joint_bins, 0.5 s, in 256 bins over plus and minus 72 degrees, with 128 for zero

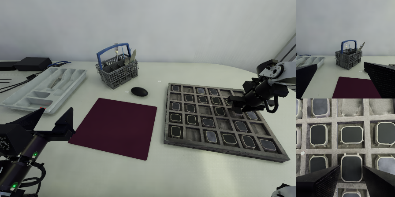R joints -19 106 67 -36 -3 -9, 361 -409 57, 22 -4 -98, -16 -99 1, 39. L joints 3 0 0 -1 1 -1, 241 296 202, 100 1 -4, 1 -100 2, 88. Camera 32 8 481, 69 1 -73, 1 -100 -1

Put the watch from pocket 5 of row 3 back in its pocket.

128 130 126 133 128 128 80 128 128 128 128 128 128 255
